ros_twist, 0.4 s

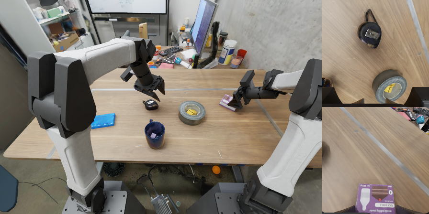R 466 -357 43, 59 56 -58, 76 -62 18, 74. L 371 38 157, 24 -23 -94, 78 -53 33, 38. Camera -61 26 545, 69 2 -73, 2 -100 -1

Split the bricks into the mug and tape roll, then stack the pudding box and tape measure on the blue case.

right_twist: {linear: {x: 0.008, y: -0.004, z: -0.022}, angular: {x: 0.19, y: 0.20, z: 0.01}}
right_gripper: {position: 0.074}
left_twist: {linear: {x: 0.000, y: 0.000, z: 0.000}, angular: {x: 0.00, y: 0.00, z: 0.00}}
left_gripper: {position: 0.038}
